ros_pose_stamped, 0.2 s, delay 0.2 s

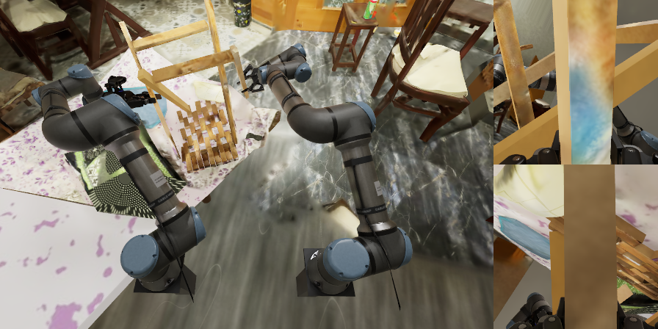R 797 27 155, -27 86 -43, -75 -47 -47, 43. L 602 365 268, -10 -98 16, -90 16 41, 45. Camera -169 -28 1008, 53 2 -85, 2 -100 -1
right_pose: {position: {x: 0.7968, y: 0.0268, z: 0.1553}, orientation: {x: -0.793, y: 0.297, z: 0.328, w: 0.420}}
right_gripper: {position: 0.0430}
left_pose: {position: {x: 0.6024, y: 0.3646, z: 0.2677}, orientation: {x: 0.525, y: -0.378, z: 0.380, w: 0.661}}
left_gripper: {position: 0.0449}

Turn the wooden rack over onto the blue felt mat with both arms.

right_pose: {position: {x: 0.7751, y: 0.0166, z: 0.1697}, orientation: {x: -0.797, y: 0.287, z: 0.341, w: 0.408}}
right_gripper: {position: 0.0024}
left_pose: {position: {x: 0.5725, y: 0.3483, z: 0.2785}, orientation: {x: 0.533, y: -0.359, z: 0.388, w: 0.661}}
left_gripper: {position: 0.0044}
